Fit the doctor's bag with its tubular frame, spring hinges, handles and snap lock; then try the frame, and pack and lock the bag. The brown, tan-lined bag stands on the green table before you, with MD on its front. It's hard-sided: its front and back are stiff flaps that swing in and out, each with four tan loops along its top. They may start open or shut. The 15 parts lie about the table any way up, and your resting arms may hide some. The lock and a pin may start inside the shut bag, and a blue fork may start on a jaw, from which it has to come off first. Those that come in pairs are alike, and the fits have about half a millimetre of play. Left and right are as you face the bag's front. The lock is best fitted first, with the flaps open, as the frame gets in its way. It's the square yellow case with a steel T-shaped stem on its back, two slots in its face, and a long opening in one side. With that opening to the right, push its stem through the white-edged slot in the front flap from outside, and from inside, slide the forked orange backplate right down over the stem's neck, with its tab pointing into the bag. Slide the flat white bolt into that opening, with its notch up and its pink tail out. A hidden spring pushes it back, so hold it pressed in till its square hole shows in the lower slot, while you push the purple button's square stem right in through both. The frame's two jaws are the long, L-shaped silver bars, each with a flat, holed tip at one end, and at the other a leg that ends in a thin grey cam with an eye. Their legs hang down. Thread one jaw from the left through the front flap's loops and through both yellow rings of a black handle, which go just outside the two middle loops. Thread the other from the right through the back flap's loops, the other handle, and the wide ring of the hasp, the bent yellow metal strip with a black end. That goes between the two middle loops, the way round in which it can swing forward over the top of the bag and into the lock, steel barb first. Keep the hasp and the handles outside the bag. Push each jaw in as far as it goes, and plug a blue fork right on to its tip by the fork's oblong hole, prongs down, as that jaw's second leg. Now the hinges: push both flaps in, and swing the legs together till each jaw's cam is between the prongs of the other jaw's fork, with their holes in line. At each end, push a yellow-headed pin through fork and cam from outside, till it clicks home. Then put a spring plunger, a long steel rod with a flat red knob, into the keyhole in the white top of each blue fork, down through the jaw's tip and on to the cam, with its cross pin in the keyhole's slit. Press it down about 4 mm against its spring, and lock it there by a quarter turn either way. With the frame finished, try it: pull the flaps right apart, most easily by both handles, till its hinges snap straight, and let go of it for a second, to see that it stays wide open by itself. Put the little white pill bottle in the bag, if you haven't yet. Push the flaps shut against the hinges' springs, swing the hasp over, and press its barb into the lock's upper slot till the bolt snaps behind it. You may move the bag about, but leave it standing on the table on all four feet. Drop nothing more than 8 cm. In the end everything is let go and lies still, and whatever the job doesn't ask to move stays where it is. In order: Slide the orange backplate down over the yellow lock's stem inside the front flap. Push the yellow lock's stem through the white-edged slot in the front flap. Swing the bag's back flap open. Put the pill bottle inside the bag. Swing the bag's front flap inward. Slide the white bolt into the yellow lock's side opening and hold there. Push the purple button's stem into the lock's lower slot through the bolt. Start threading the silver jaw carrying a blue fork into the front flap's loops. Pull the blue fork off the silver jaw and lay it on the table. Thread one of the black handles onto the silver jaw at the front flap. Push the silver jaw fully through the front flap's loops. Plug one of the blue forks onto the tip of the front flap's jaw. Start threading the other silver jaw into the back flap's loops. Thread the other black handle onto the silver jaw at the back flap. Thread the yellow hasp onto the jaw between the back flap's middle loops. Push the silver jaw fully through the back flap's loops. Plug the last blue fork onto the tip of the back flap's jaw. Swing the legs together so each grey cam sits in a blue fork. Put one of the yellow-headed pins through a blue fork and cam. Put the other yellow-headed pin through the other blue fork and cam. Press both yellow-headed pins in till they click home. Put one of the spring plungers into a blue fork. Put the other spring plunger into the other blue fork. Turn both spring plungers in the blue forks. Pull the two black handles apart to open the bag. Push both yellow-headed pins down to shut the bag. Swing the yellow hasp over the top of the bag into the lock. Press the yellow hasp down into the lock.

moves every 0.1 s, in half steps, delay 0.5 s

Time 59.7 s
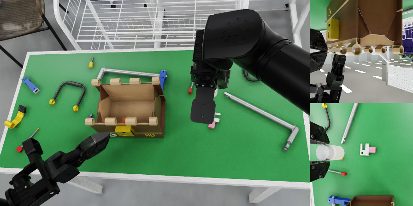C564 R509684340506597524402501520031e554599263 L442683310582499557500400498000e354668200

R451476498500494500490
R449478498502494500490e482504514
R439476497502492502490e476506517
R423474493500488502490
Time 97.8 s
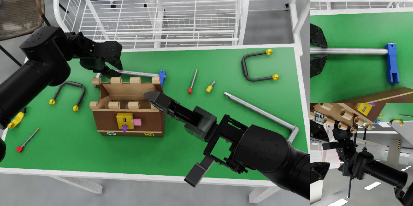C564 R471662325417497555494401485036e572616237 L434715379529594516479522405014e386629291

L567396506504502496490
L535392490506504497490
L503396473508506499490
L472424463508508501490e424490485
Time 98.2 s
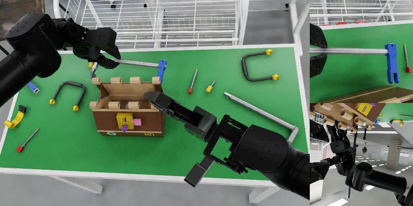C564 R471662325417497555494401485036e572616237 L443697379536592519477528407014e380623292

L470446453510510501490e423502479
L464464450508508501490
L464466448508508501490
L464464448506506499490
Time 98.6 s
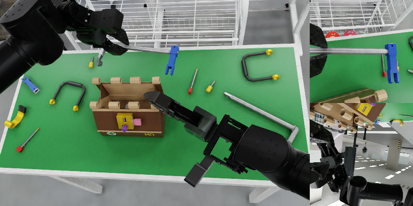C564 R471662325417497555494401485036e572616237 L448679378536591521476531408014e377617292

L462466448504504500490
L463470444
L465472442
L470474445
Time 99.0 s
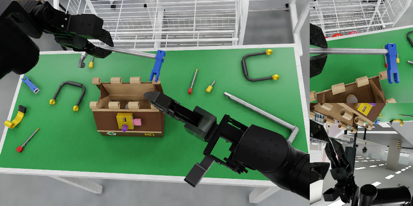C564 R471662325417497555494401485036e572616237 L440671369536590524470536411014e362616288

L484482464
L488486469
L486486469
L487484471
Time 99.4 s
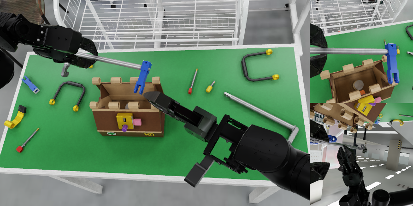C564 R471662325417497555494401485036e572616237 L432667360536590525470537412014e351614282

L491488475
L494490479
L494490483
L496490486
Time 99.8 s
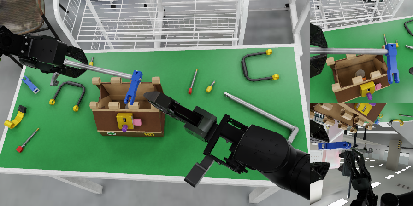C564 R471662325417497555494401485036e572616237 L427664352536590525469537412014e344613277

L496492486
L496492486
L496490486
L499492492
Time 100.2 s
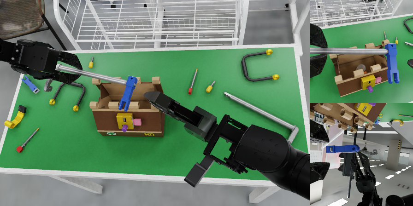C564 R471662325417497555494401485036e572616237 L424663348536590525469537412014e340613274

L502494496
L504494498
L504494500
L504494500
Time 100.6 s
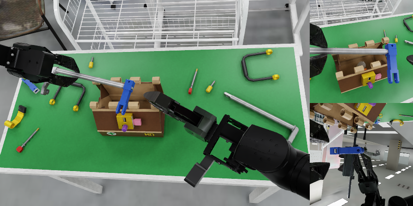C564 R471662325417497555494401485036e572616237 L423662345536590525469537412014e338612272

L504494500
L504494500
L504494500
L502494500
L502496500
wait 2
R479500512
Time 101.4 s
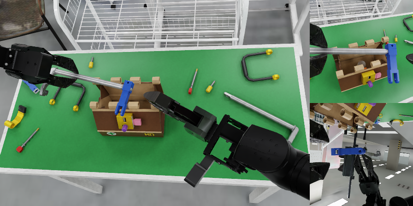C564 R471662325417497555494401485036e572616237 L423662345536590525469537412014e338612272

R465500524
R466498520
R476500517
R476502517
R476500515500500502500
R481500512
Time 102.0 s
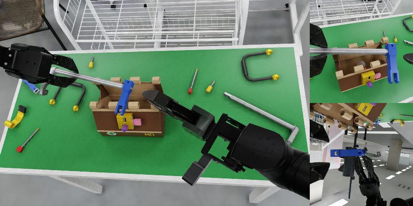C564 R467662328417496555494401485036e571616240 L423662345536590525469537412014e338612272

R485498510
R489498509
R489500509
R487500510
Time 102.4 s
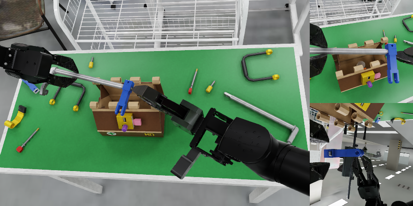C564 R462662331417496555495401485036e568617245 L423662345536590525469537413014e338612272

R485498510
R491498505
hold
hold
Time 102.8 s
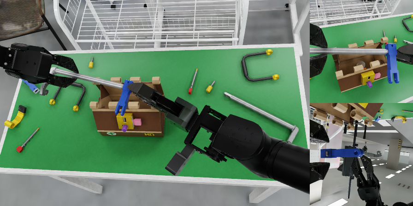C564 R460662332417496555495401485036e567618247 L423662345536590525469537413014e338612272

R498500500500500500464
R498500500500500500464
R498500500500500500472
R498500500498500500482
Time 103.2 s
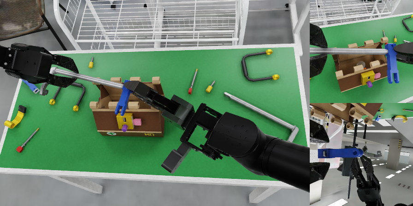C564 R458662333417496555495401485036e566619249 L423662345536590525469537413014e338612272

R498500500498500500482
R498500500500500500482
R500500500
hold
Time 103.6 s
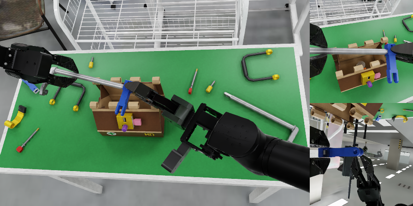C564 R458662334417496556495401485019e566619249 L423662345536590525469537413014e338612272

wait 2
R506500497
R513500494
R519502492
R519502492
R519502492
R519500492
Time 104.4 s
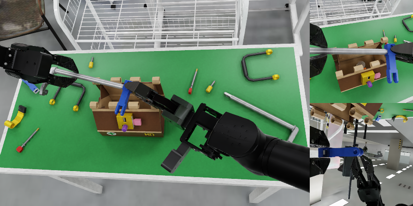C564 R458662334417496556495401485019e566618248 L423661345536590525469537413014e338612272

R513500494
R509500493
R511502493
R513502492
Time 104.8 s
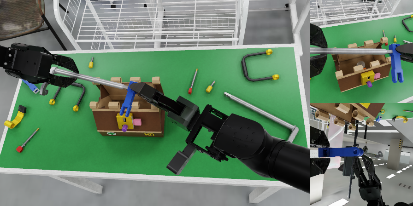C564 R462662332417496556495401485019e568618246 L423661345536590525469537413014e338612272

R513500492
R513500494
R511500493
R506502495
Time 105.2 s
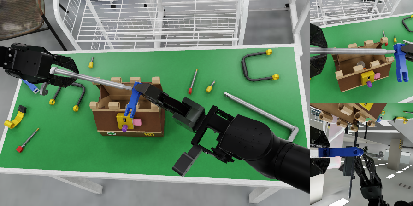C564 R465662331417496556495401485019e569617244 L423661345536590525469537413014e338612272

hold
hold
hold
R495508493503492494490 L471512495502496500490
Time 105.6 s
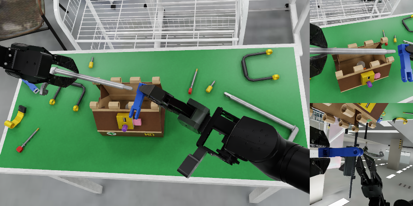C564 R468662331417496556495401485019e570617242 L423661345536590525469537413014e338612272

R490516487508484485490 L445524492504492500490
R493518489510484483490 L437530491502490498490
R495520491510486481490 L441528491502490498490
R495522489512484481490 L437528491504488498490
R493518489510484483490 L438528489504490498490
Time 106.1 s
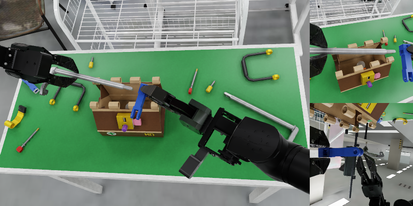C564 R468662329416497554494401484019e570616242 L421662344536589526470538413014e336612269

R493518489510486483490 L440530489502490498490
R493520489512484481490 L439532491502488498490
R495520489510484481490 L441532491504488498490
R495518491510486481490 L440536489502488500490
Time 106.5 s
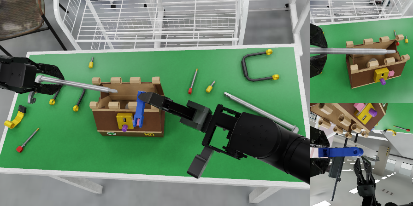C564 R466667326410504543483405475019e569615245 L407668343535588532478540411014e329612260

R493520489510484481490 L440540489502490500490
R492518487510484483490 L445540490502490498490
R495518489510484483490 L445546490500494498490
R492522487512484481490 L445548490
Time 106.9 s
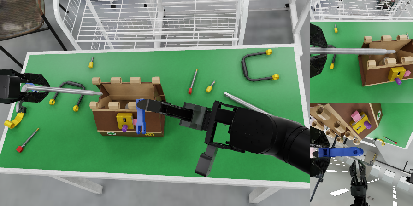C564 R464671324407514533474410465019e567613247 L395674342533587537486543411014e323611250

R493518491510486481490 L447546492
R492522487512482479490 L489528493
R490526483515478474490e488492517 L529514493
R490528481515476474490e486490518 L536504494
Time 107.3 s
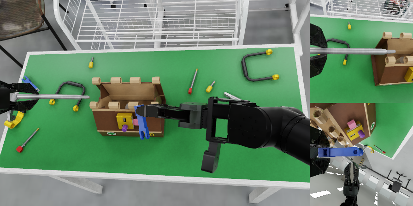C564 R463675321406524524468417455019e566610250 L384681340532586540492545411014e320609242

R486522483515476474490 L514500498
R488524483517476474490
R490526481517476474490
R490528479515476472490
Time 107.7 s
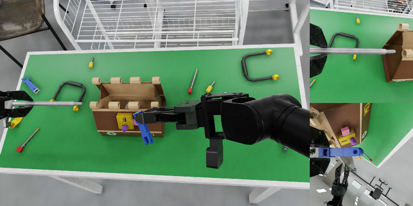C564 R462681317409538514461428443019e563607254 L380687339531586540492544411014e319609239

R488526479515476472490
R488526479515476472490
R490528479515476472490
R488528479517476474490
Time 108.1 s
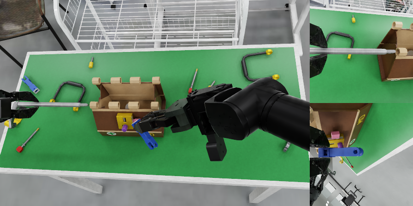C564 R460685314415552505460441430019e560605258 L382687338532586540492544411014e319609240

R490528479515476474490
R489528477515474472490
R490526481517474472490
R490528479515476472490e457488527
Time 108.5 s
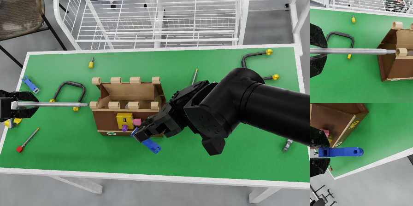C564 R457692310429570497464460416019e553599264 L382687338532586540492544411014e319609241

R492528479515476472490e455492525
R483524478515476474490
R486524480515474474490
R486530482517474474490
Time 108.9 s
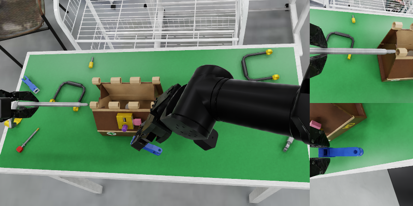C564 R456697307442582495472475407019e546595269 L382687338532586540492544411014e319609241

R490536481517476474490
R492538483508486483490
R493536493501496494490
R498534500e499536506
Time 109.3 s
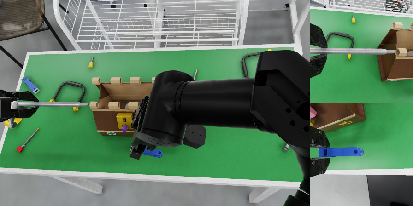C564 R454703303461592496485490402019e536593275 L382687338532586540492544411014e319609241

R498526500e504536504
R494518499
R494514501502498500490
R496514500
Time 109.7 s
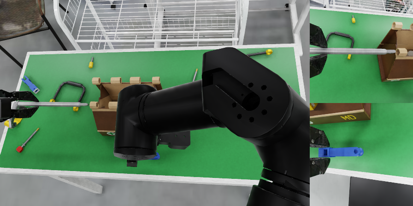C564 R451711300475597500497499400019e525593279 L382687338532586540492544411014e319609241

R498516500
R500516500e506528499
R498512500e510528499
R496504498
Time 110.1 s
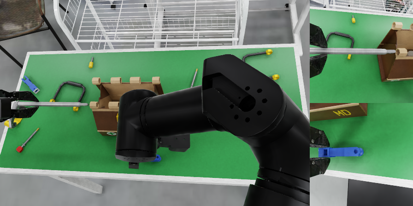C564 R451715300475597500498500400019e524599280 L382687338532586540492544411014e319609241

R496500498
hold
hold
R498500498500500500522
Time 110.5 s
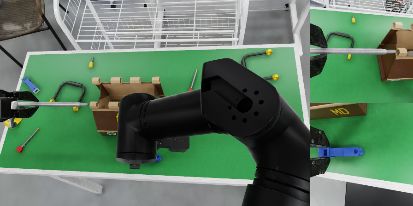C564 R451718300476597501499500400019e524601280 L382687338532586540492544411014e319609241

R498500498500500500522
R500500500500500500520
R498500500500500500509
hold
hold
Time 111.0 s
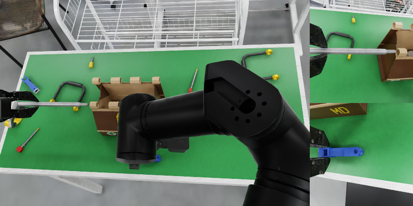C564 R451718300476597501499500400020e525603280 L382687338532586540492544411014e319609241

hold
hold
R508462501
R516424502500502502500
